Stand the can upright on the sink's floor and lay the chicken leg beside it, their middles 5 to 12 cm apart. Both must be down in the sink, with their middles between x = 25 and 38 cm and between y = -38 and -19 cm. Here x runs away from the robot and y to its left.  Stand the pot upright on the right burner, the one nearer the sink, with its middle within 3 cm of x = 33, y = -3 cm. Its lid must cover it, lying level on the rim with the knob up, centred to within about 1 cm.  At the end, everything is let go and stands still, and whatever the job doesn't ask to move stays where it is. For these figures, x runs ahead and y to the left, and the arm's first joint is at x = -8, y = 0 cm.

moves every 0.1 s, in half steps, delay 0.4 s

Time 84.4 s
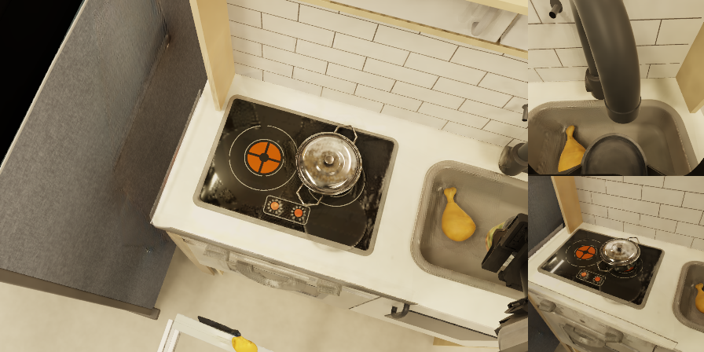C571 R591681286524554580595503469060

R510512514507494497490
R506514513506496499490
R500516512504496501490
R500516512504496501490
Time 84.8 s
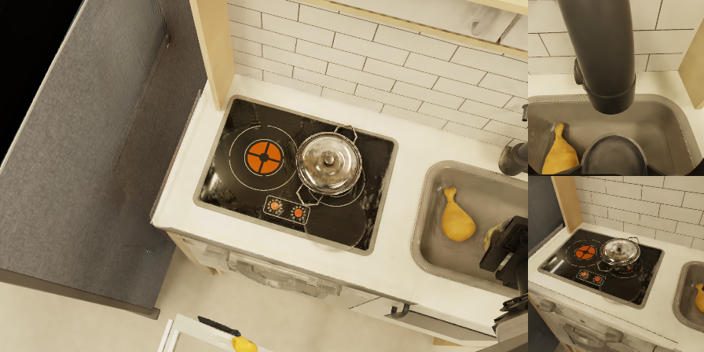C571 R593687288525554581595502469060

R501518510
R503514508
R501508508
R499504508
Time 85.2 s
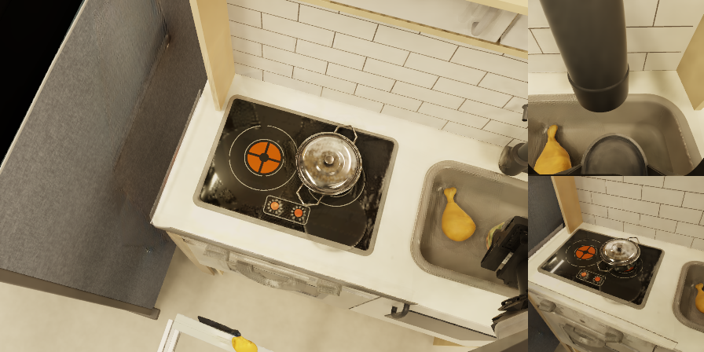C571 R594689288526553581595501469060

R499500508
R499500508
R497502506
R497502506
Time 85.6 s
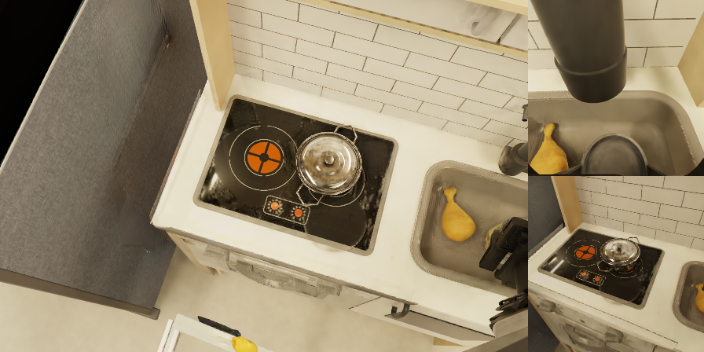C571 R595691288526553581595501469060

R493502505
R493502503
R495500503
hold
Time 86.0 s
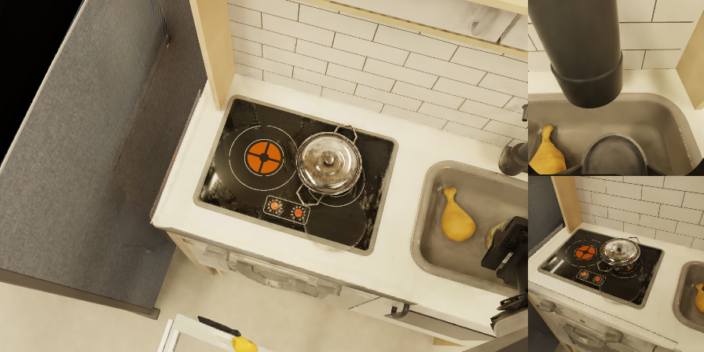C571 R596691289526552581595500469060

hold
hold
hold
R500502500500500500515
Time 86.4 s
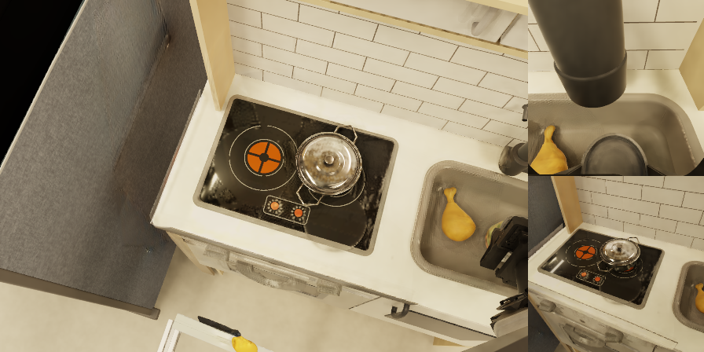C571 R595691289525551582595501470060

R500502500500500500515
R500500500500500500514
hold
hold
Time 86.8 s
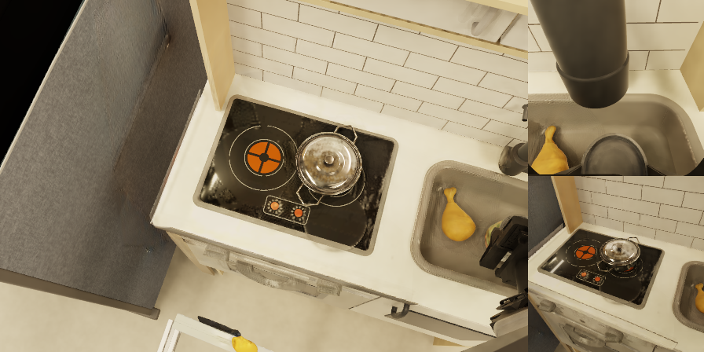C571 R595691289525551582596501471060

hold
hold
R498482488
R495462477
